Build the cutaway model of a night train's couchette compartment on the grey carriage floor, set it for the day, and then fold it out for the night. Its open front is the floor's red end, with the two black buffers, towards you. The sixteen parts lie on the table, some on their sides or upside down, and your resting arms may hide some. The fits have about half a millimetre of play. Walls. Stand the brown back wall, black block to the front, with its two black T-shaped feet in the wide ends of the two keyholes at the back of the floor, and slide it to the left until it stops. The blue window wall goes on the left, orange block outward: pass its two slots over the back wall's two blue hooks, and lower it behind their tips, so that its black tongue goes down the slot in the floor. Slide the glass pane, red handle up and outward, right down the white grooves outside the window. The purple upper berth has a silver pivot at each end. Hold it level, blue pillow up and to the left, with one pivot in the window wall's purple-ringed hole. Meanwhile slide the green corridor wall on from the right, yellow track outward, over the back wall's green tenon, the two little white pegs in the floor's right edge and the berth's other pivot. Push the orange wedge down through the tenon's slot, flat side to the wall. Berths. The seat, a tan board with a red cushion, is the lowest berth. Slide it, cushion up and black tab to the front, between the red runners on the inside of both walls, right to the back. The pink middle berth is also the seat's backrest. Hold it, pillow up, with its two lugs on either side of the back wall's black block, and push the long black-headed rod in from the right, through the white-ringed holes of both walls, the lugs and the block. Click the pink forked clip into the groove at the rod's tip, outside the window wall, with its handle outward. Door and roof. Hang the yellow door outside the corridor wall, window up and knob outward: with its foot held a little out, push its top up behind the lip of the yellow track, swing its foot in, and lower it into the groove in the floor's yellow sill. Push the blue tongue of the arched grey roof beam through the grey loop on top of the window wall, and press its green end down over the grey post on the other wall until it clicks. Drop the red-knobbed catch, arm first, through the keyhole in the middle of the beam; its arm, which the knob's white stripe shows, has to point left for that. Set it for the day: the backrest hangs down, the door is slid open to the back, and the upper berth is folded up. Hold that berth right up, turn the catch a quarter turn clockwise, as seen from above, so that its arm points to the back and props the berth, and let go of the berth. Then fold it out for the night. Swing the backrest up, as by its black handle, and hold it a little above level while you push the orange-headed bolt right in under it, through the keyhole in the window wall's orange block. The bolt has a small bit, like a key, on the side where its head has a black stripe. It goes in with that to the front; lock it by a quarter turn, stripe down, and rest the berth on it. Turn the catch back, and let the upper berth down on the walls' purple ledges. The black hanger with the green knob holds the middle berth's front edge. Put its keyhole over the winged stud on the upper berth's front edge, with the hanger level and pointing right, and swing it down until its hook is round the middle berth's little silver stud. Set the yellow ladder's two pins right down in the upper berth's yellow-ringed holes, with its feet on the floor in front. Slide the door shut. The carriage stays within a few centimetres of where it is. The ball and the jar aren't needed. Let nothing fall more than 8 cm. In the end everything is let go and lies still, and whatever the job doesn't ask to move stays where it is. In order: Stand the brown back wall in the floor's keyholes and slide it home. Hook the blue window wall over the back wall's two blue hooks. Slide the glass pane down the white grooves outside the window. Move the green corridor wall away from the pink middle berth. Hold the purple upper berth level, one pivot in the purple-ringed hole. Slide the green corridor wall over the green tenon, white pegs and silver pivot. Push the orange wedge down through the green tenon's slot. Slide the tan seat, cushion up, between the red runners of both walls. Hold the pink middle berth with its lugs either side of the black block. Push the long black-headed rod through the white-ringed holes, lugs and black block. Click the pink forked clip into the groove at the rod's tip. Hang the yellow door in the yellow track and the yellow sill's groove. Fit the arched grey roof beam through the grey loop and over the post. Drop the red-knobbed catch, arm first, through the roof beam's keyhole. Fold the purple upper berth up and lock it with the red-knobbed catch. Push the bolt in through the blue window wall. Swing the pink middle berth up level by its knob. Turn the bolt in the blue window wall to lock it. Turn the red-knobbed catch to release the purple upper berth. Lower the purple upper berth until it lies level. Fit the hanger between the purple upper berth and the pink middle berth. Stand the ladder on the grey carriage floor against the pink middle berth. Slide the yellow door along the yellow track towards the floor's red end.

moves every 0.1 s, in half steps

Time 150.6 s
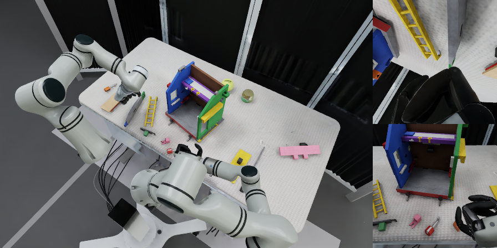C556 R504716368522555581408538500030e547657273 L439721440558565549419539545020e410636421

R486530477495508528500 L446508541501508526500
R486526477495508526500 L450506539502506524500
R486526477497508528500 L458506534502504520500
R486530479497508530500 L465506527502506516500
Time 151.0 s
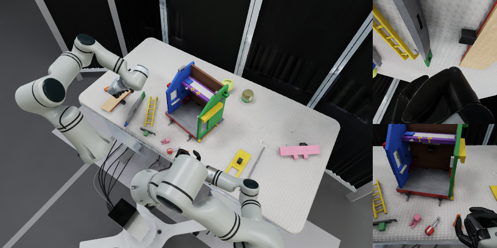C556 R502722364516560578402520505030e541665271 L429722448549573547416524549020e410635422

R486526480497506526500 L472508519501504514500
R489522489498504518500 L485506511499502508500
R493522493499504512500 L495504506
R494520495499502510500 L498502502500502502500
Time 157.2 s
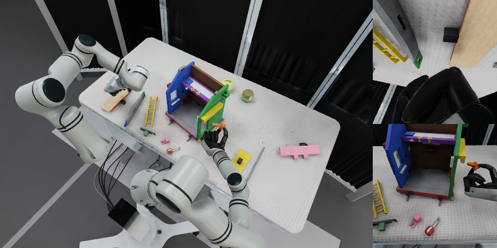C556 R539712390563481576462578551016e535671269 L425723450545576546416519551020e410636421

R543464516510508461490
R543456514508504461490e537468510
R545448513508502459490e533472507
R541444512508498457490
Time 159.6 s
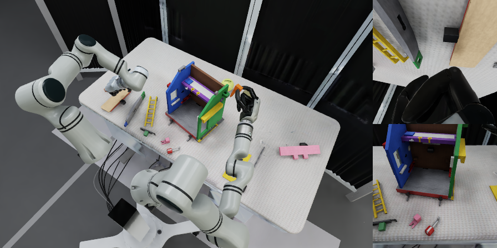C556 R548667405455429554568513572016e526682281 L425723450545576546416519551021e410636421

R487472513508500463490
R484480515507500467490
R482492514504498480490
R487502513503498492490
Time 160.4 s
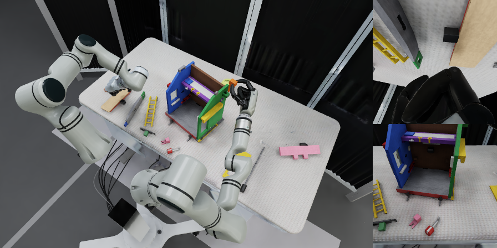C556 R544666409441438552568496573016e525683286 L425723450545576546416519551021e410636421

R493506505
R491508505
R496504504
hold
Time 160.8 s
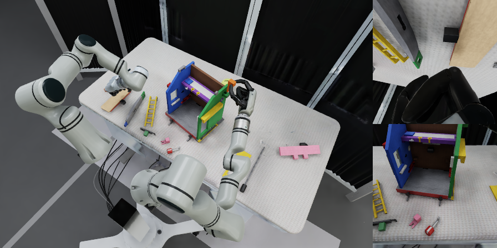C556 R543667410441438552568496573016e524684287 L425723450545576546416519551021e410636421

hold
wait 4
R496504502
R493506505500500498490
R491508505
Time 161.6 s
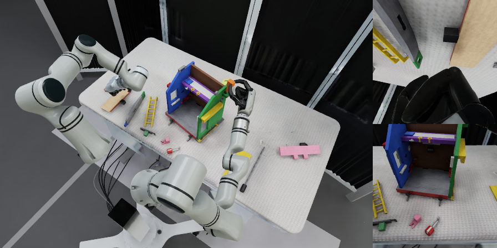C556 R542668411441438552568495573016e523684288 L425723450545576546416519551021e410636421

R491508505
R493508505
R496506504
R498506502
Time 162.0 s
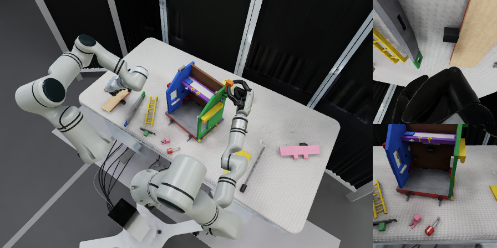C556 R541669412441438551568495573016e522685288 L425723450545576546416519551021e410636421

R498508500
R498508500
R498508500
R500510500
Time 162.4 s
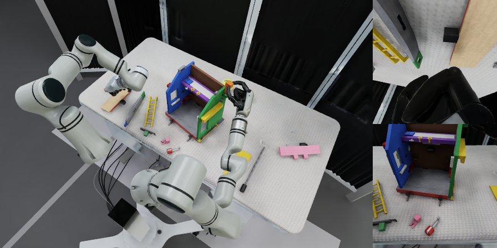C556 R541671411441438551568495573016e522685289 L425723450545576546416519551021e410636421

R498510500
R498512500
R498512502
R498512502
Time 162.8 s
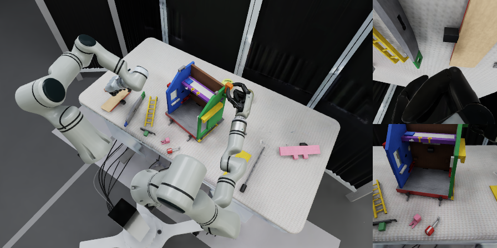C556 R541673412441438552568495573016e522685289 L425723450545576546416519551021e410636421

R498512502e510496499
R498512500e512494499
R502510498
R500512500
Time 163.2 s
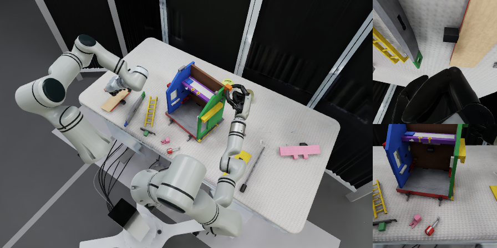C556 R541676412440438552568495573016e523685289 L425723450545576546416519551021e410636421

R500510500
R500506500
R500508500
R500510500
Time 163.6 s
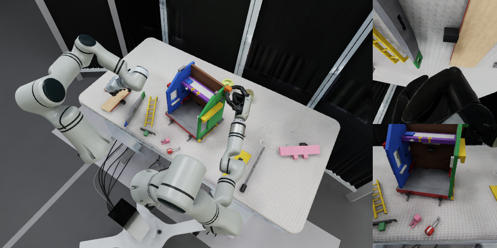C556 R541677412440438551568495573016e523685290 L425723450545576546416519551021e410636421

R500510500
R500510500
R500512500e514494499
R500510500e516492500
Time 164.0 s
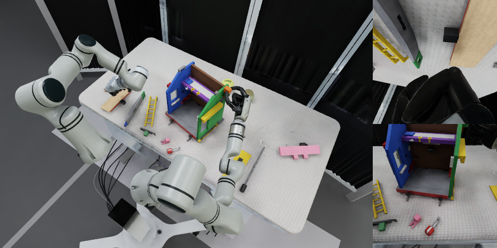C556 R541678412440438551568494573016e524684290 L425723450545576546416519551021e410636421

R502508500
R500508500
R500508500
R500508500
R500508500
R500508500
R500508500
R500506500
R500506500
R500506500498500498520
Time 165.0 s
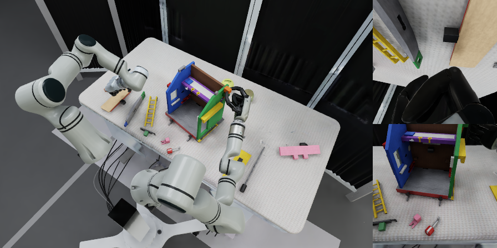C556 R541679412440438551568494573016e525684290 L425723450545576546416519551021e410636421

R500506500498500498520
R500506502498500498515
R502494500500500500505
R502494500
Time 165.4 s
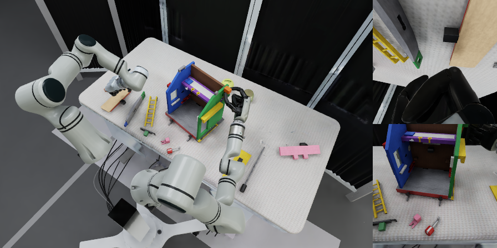C556 R540680412440439552568495573024e525684290 L425723450545576546416519551021e410636421

R502496500
R502498500
hold
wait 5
R500498498 L498502504497502506540
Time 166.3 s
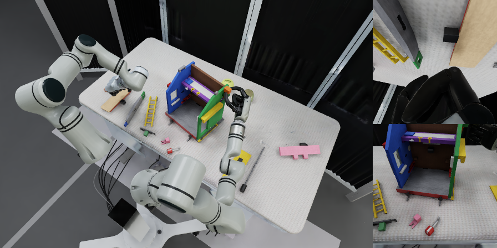C556 R541679412440439552568495573024e525684290 L425723450545577546416519551030e411636421

R500496498 L493504507495504510540
R507488493 L486510517490506517538
R513480487 L480516522485510525524
R516470485499500494500 L473512531485508525512
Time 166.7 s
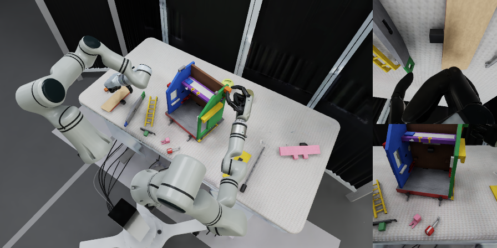C556 R542676410439439551568494573024e527683288 L421725454536586536417511555075e414637421

R513466487499498490500 L466508535483506524500
R509478493499498492500e527482489 L477502526491502513500
R498482504495494485500e536476498 L486506521493498507500
R489478511496490480500 L482512520489498507500
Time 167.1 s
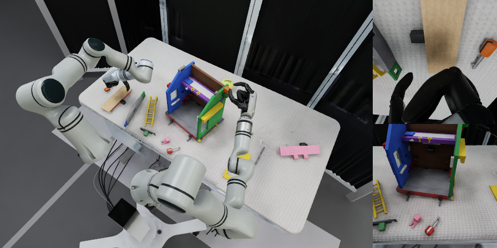C556 R543671410433446551565490575024e533679286 L416726459527592527417508556076e417638420

R489476511498490480500 L484510520493496505500
R489484511496492481500 L493512509
R489488511496494483500 L500512502
R491490509497494486500 L502512500
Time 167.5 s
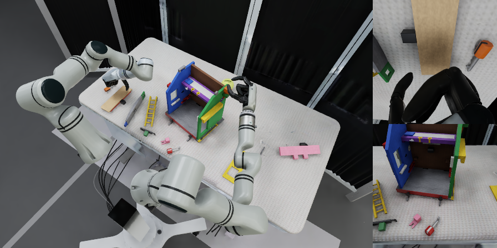C556 R541667412424456548559484579024e538674287 L415728461525593526416507554076e418640419

R493490507497494486500 L500508502
R493494507497496488500 L500508502
R491494507497496490500 L500504500
R491492507497496488500
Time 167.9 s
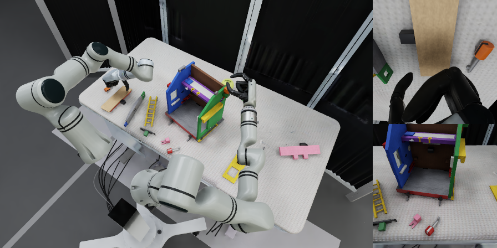C556 R540665413419463546555481581024e542671289 L415729462525593526416507554076e419641419

R493492505499496490500
R496496504
R498502500
hold
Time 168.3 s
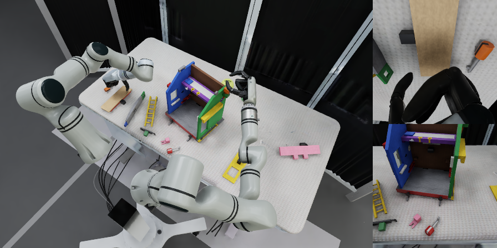C556 R539665414418466545554479582024e543670289 L415729462525593526416507554076e419641418

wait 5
L502514502
L504526502
L506528501
L504516500
